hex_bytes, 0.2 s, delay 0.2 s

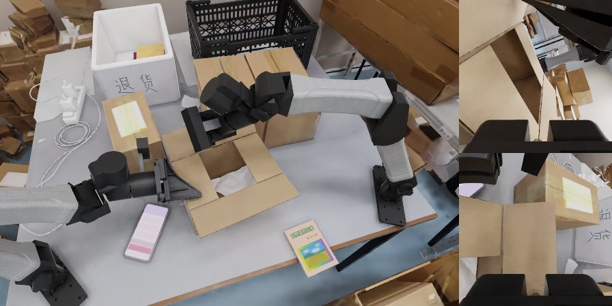R -48 549 472, -63 72 29, -33 -59 74, 0. L -81 583 293, 95 17 25, 24 -92 -30, 0. Camera 766, 0 81 58, 100 0 0

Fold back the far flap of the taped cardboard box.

800800800800800800FFF80480B7FE7F2812809FFF
